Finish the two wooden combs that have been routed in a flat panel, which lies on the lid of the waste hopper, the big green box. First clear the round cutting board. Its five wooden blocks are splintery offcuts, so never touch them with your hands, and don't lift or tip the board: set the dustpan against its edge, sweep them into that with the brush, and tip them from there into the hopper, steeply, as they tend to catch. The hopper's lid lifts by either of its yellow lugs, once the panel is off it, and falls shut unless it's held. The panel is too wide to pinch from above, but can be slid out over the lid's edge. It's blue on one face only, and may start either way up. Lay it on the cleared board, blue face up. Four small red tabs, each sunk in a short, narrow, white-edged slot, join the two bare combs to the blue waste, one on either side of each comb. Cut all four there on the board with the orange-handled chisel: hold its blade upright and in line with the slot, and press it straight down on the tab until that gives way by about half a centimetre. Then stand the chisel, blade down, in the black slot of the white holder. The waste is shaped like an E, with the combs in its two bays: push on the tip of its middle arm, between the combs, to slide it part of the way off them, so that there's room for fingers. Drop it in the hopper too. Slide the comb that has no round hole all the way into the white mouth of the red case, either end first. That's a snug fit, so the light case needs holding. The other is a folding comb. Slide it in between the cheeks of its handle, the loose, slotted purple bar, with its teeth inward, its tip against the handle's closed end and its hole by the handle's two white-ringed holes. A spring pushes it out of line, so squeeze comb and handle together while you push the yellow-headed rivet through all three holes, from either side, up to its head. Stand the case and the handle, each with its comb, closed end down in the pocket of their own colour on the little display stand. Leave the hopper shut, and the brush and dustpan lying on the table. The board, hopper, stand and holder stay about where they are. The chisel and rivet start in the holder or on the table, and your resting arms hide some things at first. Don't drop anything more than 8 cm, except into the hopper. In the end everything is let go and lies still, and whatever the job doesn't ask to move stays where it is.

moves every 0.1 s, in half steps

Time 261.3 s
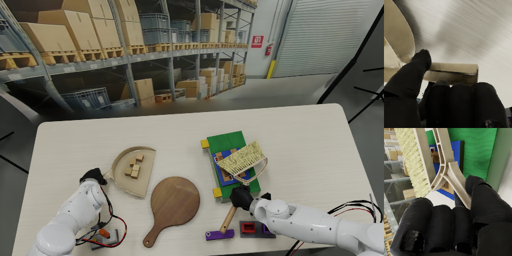C561 R548808346513594532588504453013e628721280 L397825365545583533419523554018e403717277

R573510513502514504492 L503500520500486498490
R573512513502514502492 L501498520500488498490
R573514513502514502492 L501498520502488500490
R573516513500514502492 L507500518502486500490
R573516513498512502492 L513500519500488500490
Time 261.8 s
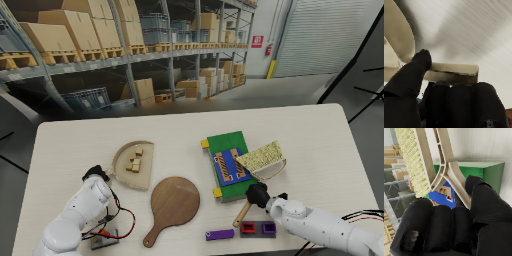C561 R567811350513594532582508443013e633720271 L399826369542582538413524543018e407719280

R571516513498512500492 L517500519500490500490
R571516513498512500492 L515500517502488500490
R569518511498510500492 L515500515502488500490
R573520511498510500492 L515500515500490500490
R571522511496510500492 L517500515502490500490
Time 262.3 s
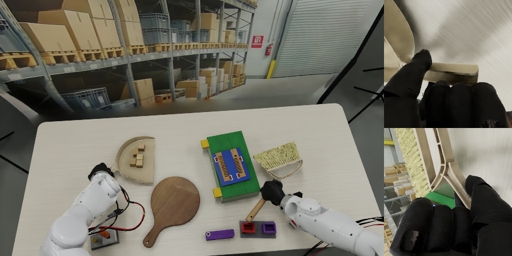C561 R583815354515594529577507437013e635719268 L404826373539582542410525535017e410721284

R571522511494510498492 L517500515502490500490
R569524511494510498492 L519502511500492500490
R571524511494510498492e503510492 L519502513500492500490
R569526511494508498492e500512494 L517504511502492500490
R569524511494508498492 L515504511502494500490
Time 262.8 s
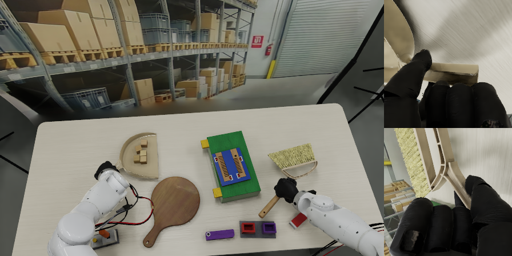C561 R600821357519595523573502431013e635721267 L409828375536582544408525529017e414723286

R569526511492508497492 L513506509500494500490
R565522512494508498492 L511506509
R567522514496508498492 L510506507502494502490
R567524512494508498492 L510508507500494502490
R567526510492508497492 L508508507
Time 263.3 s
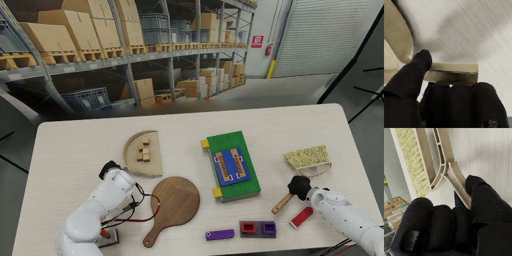C561 R617826360521596517568497427013e634723269 L413830377534582545407525525017e417726288

R560526508494506498492 L502506504
R540518505 L498504500
R524526502498504500492 L498502500
R514532501 L498502502
R514534499 L498504502
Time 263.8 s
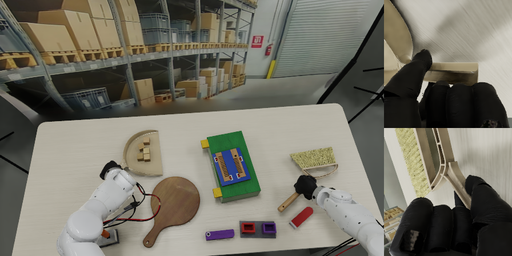C561 R624832362522596514566496425013e631726273 L413830377534582545406525525017e418726289

R510524499498502500492 L498504500
R506520496
R502520498
R502520498 L498504500
R500518498 L498504500
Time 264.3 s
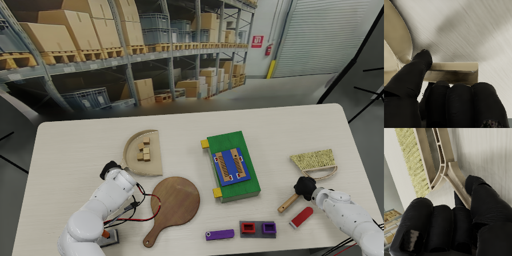C561 R625837362522597513565495425013e629729275 L413831377534582546406525525017e418727289

R500516496
R500516496 L500502500
R502512498
R502508498
hold
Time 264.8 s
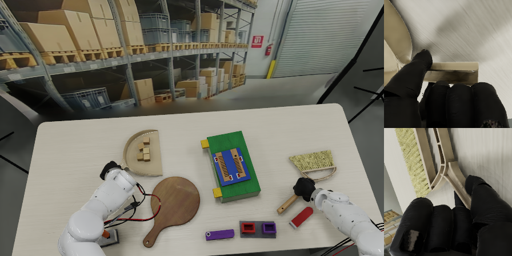C561 R625839362523597513565495425013e628731276 L413831377534582546406525525017e418727289

hold
hold
hold
R500500498500500500540 L500500500502498500527
R500500500500500500540 L500500500502498500527
R500500500500500500526 L500500500500500500517
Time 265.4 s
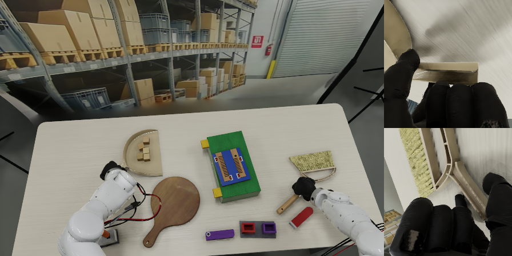C561 R625839363522596515565496424044e628731276 L413832377533582546406525524036e418727289

R500506494498500500508
R501508490
R499508490
R499508490
R499510488
R499510488
R499510490
R499494488 L500476500
R499478488 L500450500
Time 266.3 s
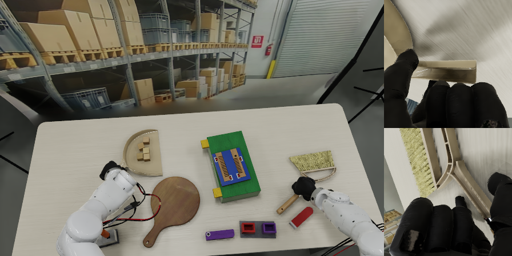C561 R625838362522597514565496424050e629730275 L413829377533582546406525524037e417726288

R490462497496502502500 L518434499502498498500
R481450511496504506500 L538434495
R467452516497504510500 L561456490501498486500
R463460520497508510500 L569476491501496478500
R457472519495508512500 L567494486502494474500
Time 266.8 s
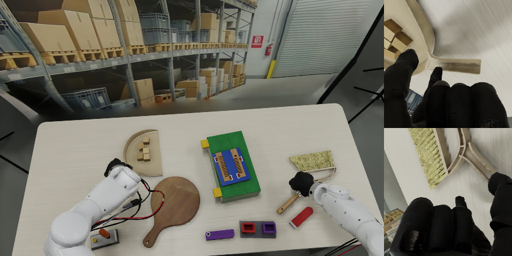C561 R619828364516598508562496421050e631725273 L424818375540578548408534521037e412718286

R453478521495506512500 L569500489502494472500
R451484519495508512500 L569504487500494470500
R449484519495508514500 L569504487500494470500
R449484519495506514500 L567502486502494470500
R451484521495506512500 L569504487502494470500
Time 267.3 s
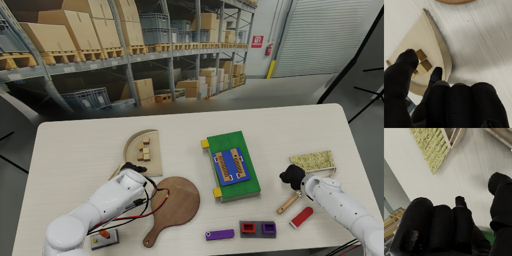C561 R607825368505600503556499417050e630725276 L441818372556565552419556517037e410720284

R451486519493508512500 L569504487500494470500
R449484519493508512500 L569504487500494470500
R449484521495506514500 L567504486502494470500
R449484521495506514500 L567506484502494470500
R453486519495508512500 L569506485500494470500
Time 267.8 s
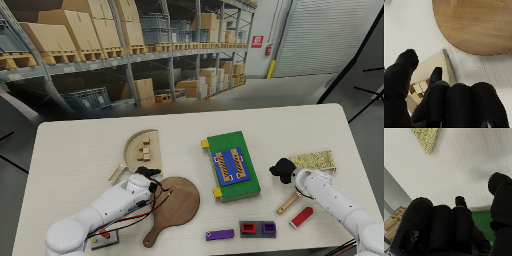C561 R595821373494600497549501413050e627726280 L457818369567547557436575514037e409724282

R453484519495506512500 L569504485500496470500
R451484519493506512500 L569504485500496470500
R451484519493508512500 L571504485500494470500
R451484519495508512500 L571504485500494470500
R453484519495506512500 L571504485500494470500
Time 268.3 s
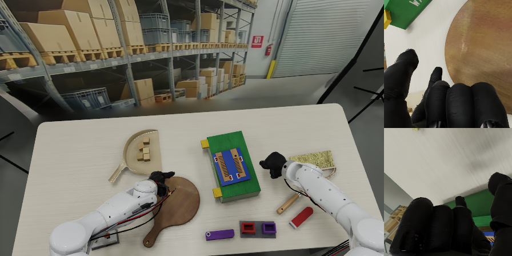C561 R583818377482598493542501409050e623727285 L474819367574527562457589512037e411730282

R453484519495506514500 L569506487500496470500
R453484519495508514500 L571506487498496470500
R453486519495508512500 L569506491494496472500
R451488519493508512500 L569504494494498472500
R471494510496504506500e489514507 L538500499497498484500
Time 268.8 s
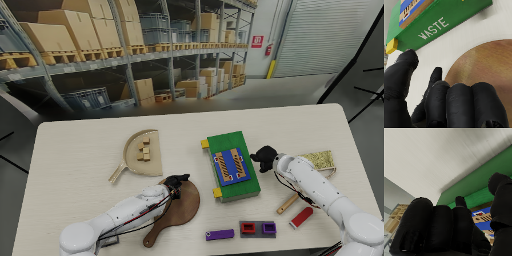C561 R571814382471595490536501407050e619728289 L491820364577511563480598508037e414736283

R475494508498502506500e492514503 L530502498495500488500
R471494508495504508500 L538500501493500484500
R469492508495504508500 L544502499493500484500
R482496505 L522502499497500492500
R488498505500502504500 L518502501497500492500
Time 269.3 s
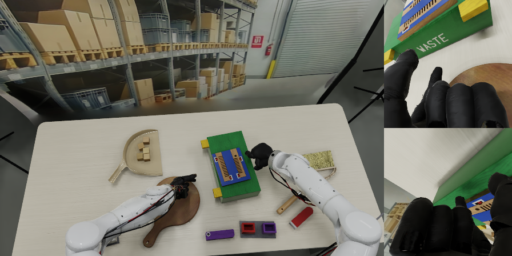C561 R566813384465593489533501406050e617730290 L499820364577505563490599504037e418739284

R486498505498502504500 L520502501497500490500
R484496505498502504500 L522502499497500492500
R486496503 L516502499496500494500
R490496503498502502500 L516500501496500494500
R490496503 L516500501496500494500
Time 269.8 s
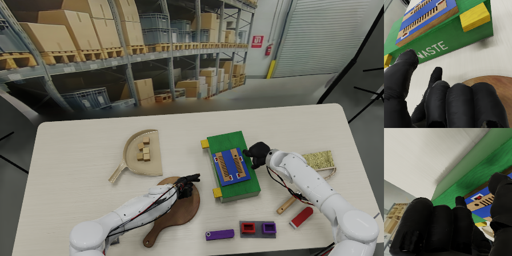C561 R563812385463592488531500405050e616731291 L503820364578502563497600501037e420740284

R488496503500502504500 L516500499496500494500
R490496503 L514502499496500494500
R494498502 L508502501
hold
hold
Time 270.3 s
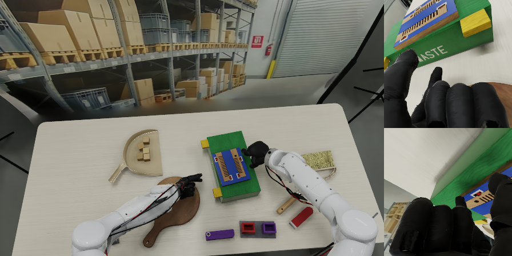C561 R561812385461591488530501405050e615731292 L505820364578501563500600500037e421741285

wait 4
R500504500
R500510500
R500526500
R500542498
R488534493
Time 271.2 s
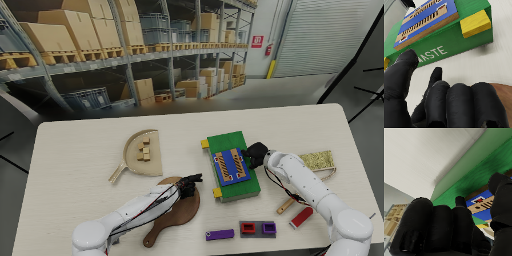C561 R561816386461591489530501405050e613733292 L505820364578500563500600499037e421741285

R475514490498496500500
R466502496498490500500
R464500498500484500500
R464502498500482498500
R468504498500486498500
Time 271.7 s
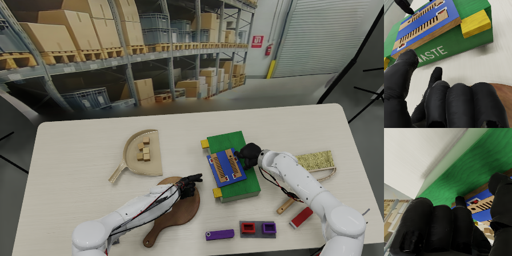C561 R554817385462591485538501407050e610734295 L505820364578500563500600499037e421741285

R476504496498490498500
R480504493498490500500
R482504493500490500500
R482506493500492498500
R484506495498492498500
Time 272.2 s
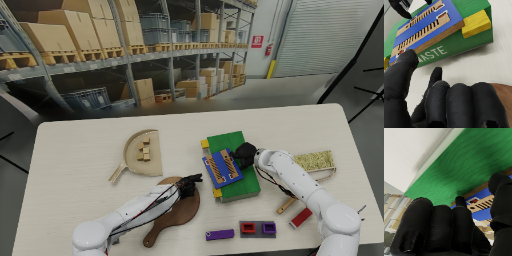C561 R549817385463591482545501411050e607734297 L505820364578500563500600499037e421741285

R488506493498494498500
R488506493498494498500
R486508493498492498500
R488508493498492500500
R495508492
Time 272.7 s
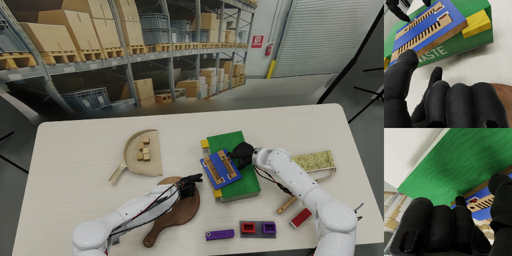C561 R546817385463591481548501413050e605734298 L505820364578500563500600499037e421741285

R499508492
R499508492
R499508492
R499508492
R499508492
R499506492
R499506492
R498508494
R500508494
R500508494
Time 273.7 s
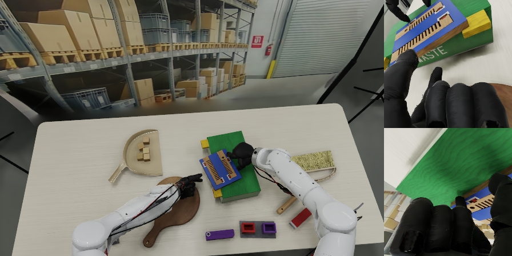C561 R546817385463591480549501413050e605734298 L505820364578500563500600499037e421742285

R506488494500500498487 L509500509
R512470497500500498487 L519498517500502500500
R512468503500500498495 L529498522
R509474509 L528498524
R504482504 L525498522502502500500
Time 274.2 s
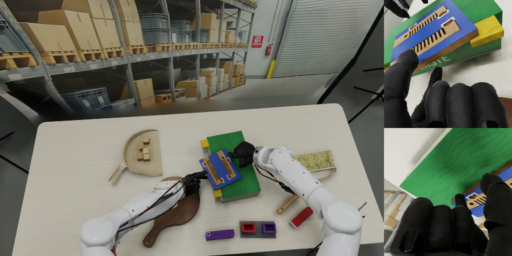C561 R547813384465591479550499413039e607732297 L512820368579500562500600499037e426743288

R506486504 L517498517
R504488504 L507498513
R504490504 L509498509
R504490504 L509498509
R504490506 L513498509
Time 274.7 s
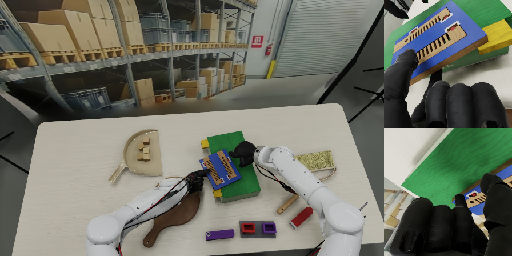C561 R548812384465591479550499413039e608731297 L515820370579500561500600500037e430743290

R504490506 L511498509
R504490504 L511498509
R504492504 L507500509
R504492504 L502500506
R504494504
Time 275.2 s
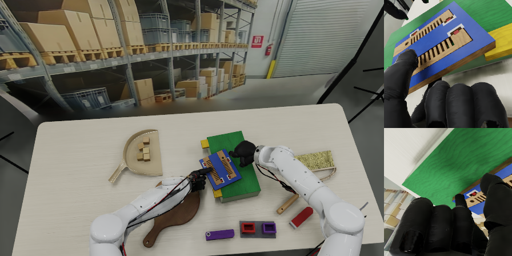C561 R548811384465591479550499413039e608731297 L517820372579500561500600500037e433744291

R504494504
R502496504
R502496502
hold
hold
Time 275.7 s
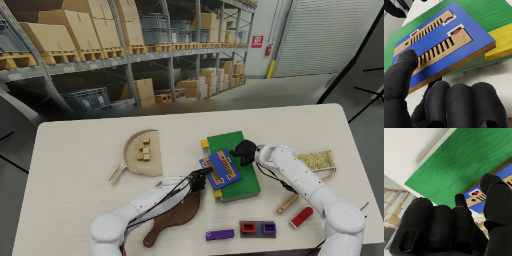C561 R548810385465591480549500413039e608731297 L517820372579500561500600500037e433744291

hold
hold
L500500500500500500461
L500500500500500500461
L500500500500500500495
hold
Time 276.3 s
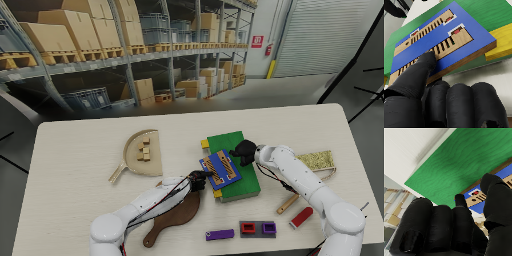C561 R548810385465591480549500413039e608731297 L517820372579500561500600500007e433744291

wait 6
L490486497
L478472493
L467460486498500498497
L465456478496500494497
L462466467495500490497
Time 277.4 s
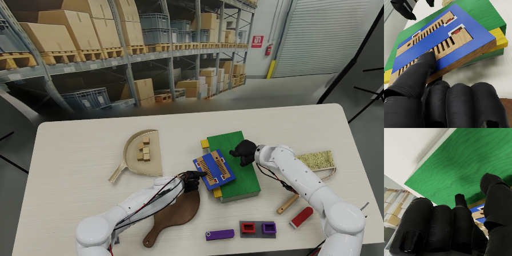C561 R548810385465591480549500413039e608731297 L509813368578500562502600498007e423739287

L461476459491500487497
L459486455493500489497
L459488455494500494497
R475502484496510504500 L459496453
R452504469489518507500 L459502453500502502497
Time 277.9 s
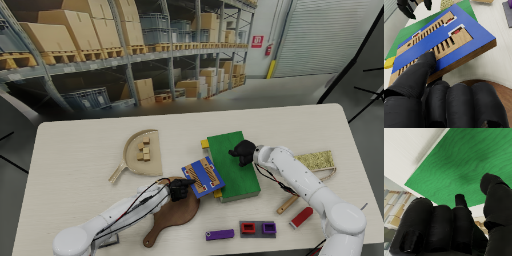C561 R547810384463591480546499411039e609731297 L498810359578499563507599493007e411736279

R437508458487518509500 L457506455502500504497
R439508458487518507500 L457506455500500504497
R439508456486518507500 L457510455498500506497
R437506458487520509500 L455510457499498508497
R435506458487520509500 L455512459499494512497
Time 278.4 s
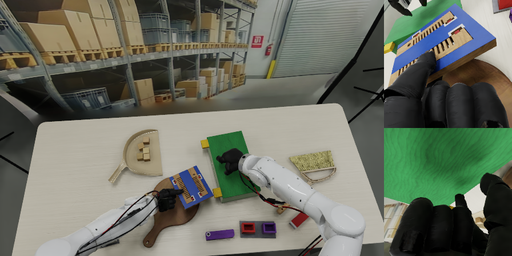C561 R532811375453585478528491404039e609734295 L485812349577503564501600493007e402732270

R435508456486518507500 L454514461497492514497
R435508456487518507500 L456518465495492516497
R433508455487518509500 L452520471495488518497
R435508454485518509500 L454522475495486518497
R435508458487520509500 L456526475493486518497
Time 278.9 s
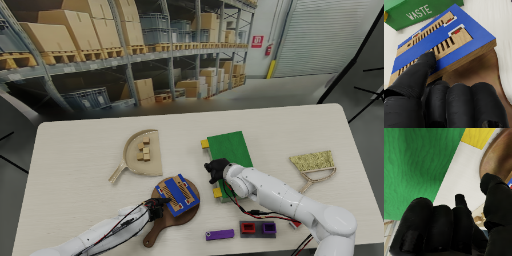C561 R516812364442579479509480402039e605739296 L470819341567520572485598488007e397730263

R441506460489518507500 L473532480495492512497
R448506465490514505500 L489534487498496506497
R458504473492510505500 L495534492498498504497
R473502482496506504500e488520495 L496520496
R479504485496506504500e490520495 L500516498
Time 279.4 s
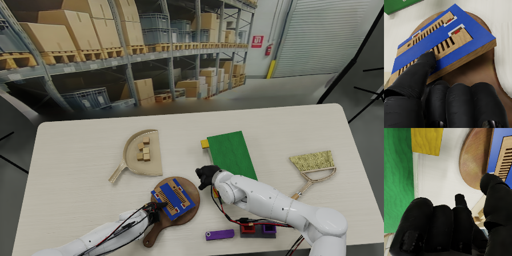C561 R506813358436575480499474404039e600744296 L467825339563525574480597485007e398731263

R479504485496506504500 L502516500
R477504484496506502500 L502516498
R481502489496504502500 L502514498
R483502489498504502500 L502512498
R485504489498504502500 L502512498
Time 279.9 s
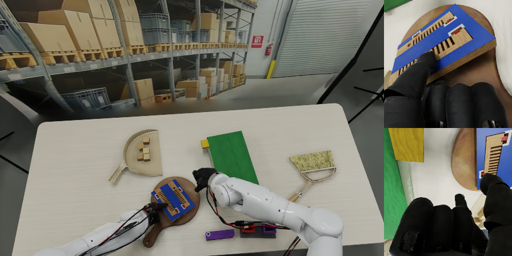C561 R502813355434573481495471405039e598746296 L467829339563525574480597485007e399732264

R483504487496504504500 L502512498
R485502491496504502500 L504510498
R490502495 L504506498
R494502496 L502504498
L502502498
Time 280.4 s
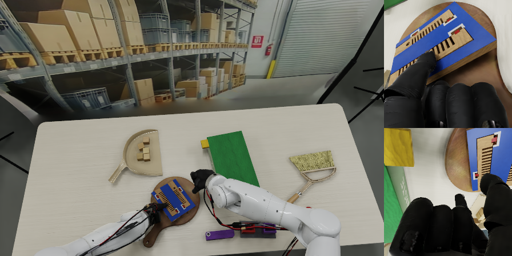C561 R500814354433572481494469405039e597747296 L467830339563524574480597485007e399733265

L502502496
L502502496
L502502498
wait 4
L502492500500500500537
L500484500500500500537
L502488502491506513519
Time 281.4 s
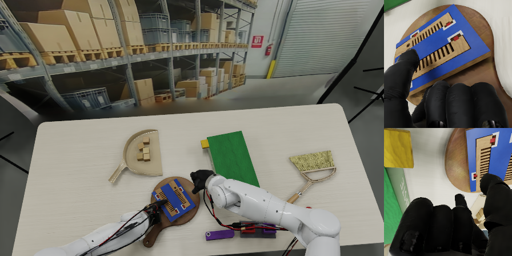C561 R500814354433572481494469405039e597747296 L467829338563527573478596483036e400733265

L502498504482510527500
L508500507480512531500
L505502508480512531500
L502500506482514531500
L498498504484514533500
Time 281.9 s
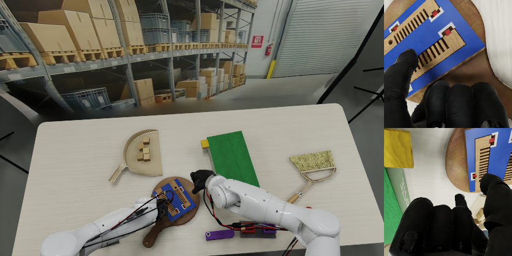C561 R500814354433572481494469405039e597747296 L468830338559557558450582471037e406731276

L494500502484512533500
L494500500484512533500
L490500497486512533500
L488500495488512531500
L484502493490510523500
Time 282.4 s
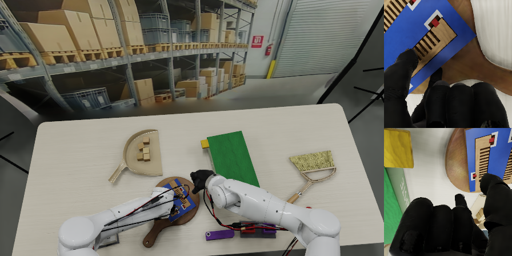C561 R500814354433572481494469405039e597747296 L466831336545579542426560468037e415730286

L483502491495506516500
L477500486497502508500
L477498482e490476499
L485486489e492468503
L494472498
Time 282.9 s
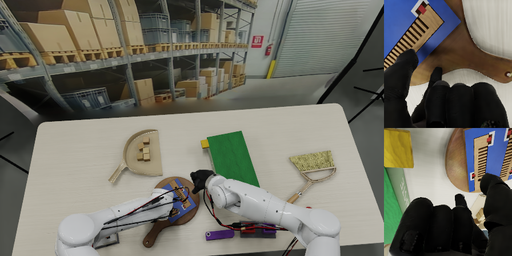C561 R500814354433572481494469405039e597747296 L462830333542582540423555468037e415726287

L498466502502504500500
L496464502504508500500
L492472499506520502500
L490480497510532505500e484468493
L490486493510534503500e483468489
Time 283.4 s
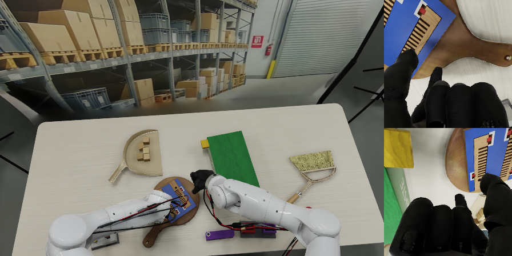C561 R500814354433572481494469405039e597747296 L461824333548580537418555485037e411720285

L488484493510534505500
L489486491508534505500
L491486491508534503500
L488486493510534503500
L488486493510534503500
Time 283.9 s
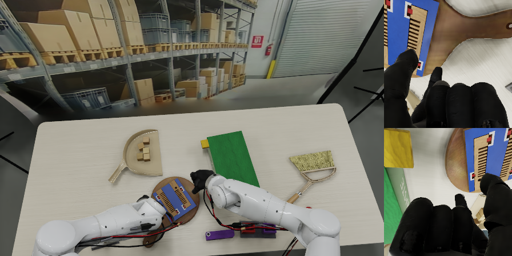C561 R500814354433572481494469405039e597747296 L458820333555578528417553518037e405715279

L491488491508534503500
L489488491508534503500
L488486493510532503500
L486486493510532505500e489468485
L488486493510534505500e491466485
